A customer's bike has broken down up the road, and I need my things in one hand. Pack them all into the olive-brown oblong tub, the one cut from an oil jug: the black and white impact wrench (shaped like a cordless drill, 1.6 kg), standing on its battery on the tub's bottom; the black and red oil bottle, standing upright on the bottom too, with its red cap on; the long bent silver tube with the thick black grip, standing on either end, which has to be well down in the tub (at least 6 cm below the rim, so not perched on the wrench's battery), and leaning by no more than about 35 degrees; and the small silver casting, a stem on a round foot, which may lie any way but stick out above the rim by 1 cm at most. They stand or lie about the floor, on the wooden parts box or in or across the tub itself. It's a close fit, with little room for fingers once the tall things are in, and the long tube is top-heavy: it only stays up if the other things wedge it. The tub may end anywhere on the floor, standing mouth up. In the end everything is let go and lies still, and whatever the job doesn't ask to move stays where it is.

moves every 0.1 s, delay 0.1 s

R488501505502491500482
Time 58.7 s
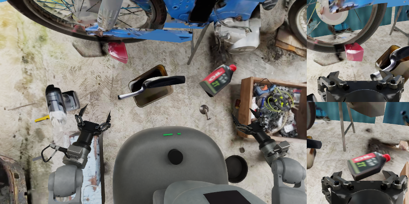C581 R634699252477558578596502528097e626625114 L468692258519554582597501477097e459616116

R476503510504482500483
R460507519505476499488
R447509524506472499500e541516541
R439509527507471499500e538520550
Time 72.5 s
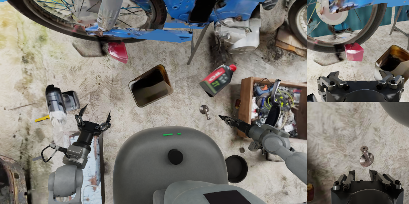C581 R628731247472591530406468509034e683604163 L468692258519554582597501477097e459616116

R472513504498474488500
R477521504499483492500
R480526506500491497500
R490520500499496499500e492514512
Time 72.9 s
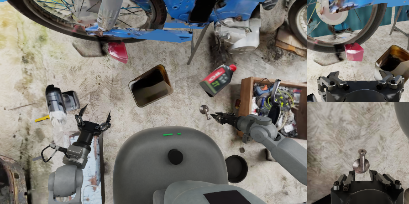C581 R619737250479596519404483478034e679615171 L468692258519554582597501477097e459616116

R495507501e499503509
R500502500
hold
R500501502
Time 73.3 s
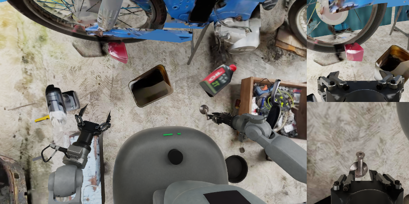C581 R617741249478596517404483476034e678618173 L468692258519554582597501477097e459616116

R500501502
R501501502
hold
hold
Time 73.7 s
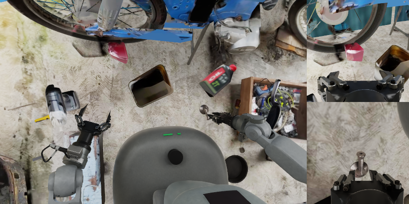C581 R617741249479596518404483476034e678618174 L468692258519554582597501477097e459616116

hold
R497512503
R495524505500499500500
R494524503
R495520502e493510511
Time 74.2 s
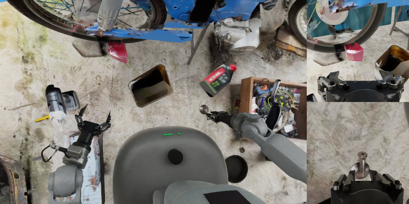C581 R616746251479596518405483476034e676621175 L468692258519554582597501477097e459616116

R496511501500500500466e497503509
R499504498500499500466
R499501498500499500478
R500500500500500500485
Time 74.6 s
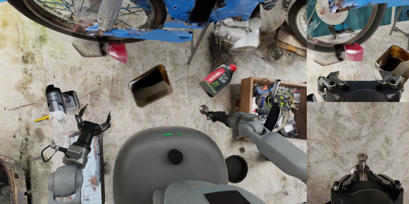C581 R615750251478596518405483475015e674623177 L468692258519554582597501477097e459616116

R500500500500500500485
R500500500500500500485
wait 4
R500490500
R500480500
R493469503500501501490
R486463505500502502490
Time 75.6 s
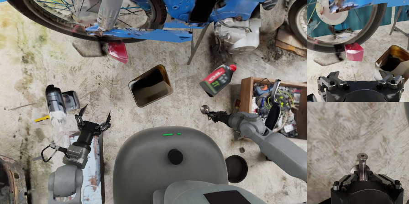C581 R615745251478596518404483476015e676621177 L468692258519554582597501477097e459616116

R466459511502502505490e506491507
R453460514502503506490e500499511
R442465515501503507490
R437470515501502507490
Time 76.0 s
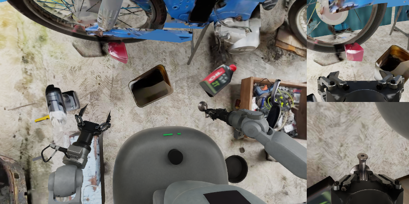C581 R603730256474595520404478481015e677620180 L468692258519554582597501477097e459616116

R434472517501502507490
R433473518500502508490e478523525
R432475518499501508490e476521532
R435478517499500506490
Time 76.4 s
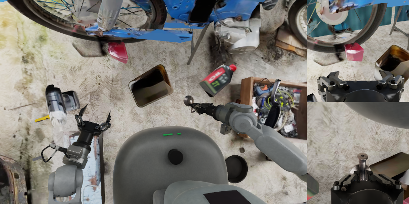C581 R579720264466592521406469485015e668630187 L468692258519554582597501477097e459616116

R432482514498501505490
R431484515498501505490e461523535
R429486514498502504490e458518540
R433490514499502501490
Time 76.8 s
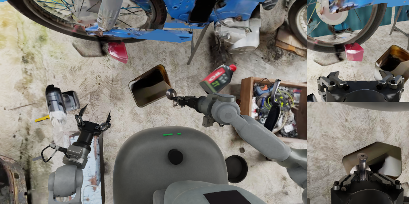C581 R553713272462590520408463488015e654639199 L468692258519554582597501477097e459616116

R430494510499502501490
R430495511499504501490
R437499509499504500490e446507530
R444502508499503499490e452501530
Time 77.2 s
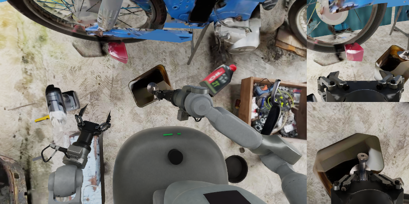C581 R528711279463591521407463494015e633646211 L468692258519554582597501477097e459616116

R465511505
R478518500499501499490
R492513500
R496504499e498498504
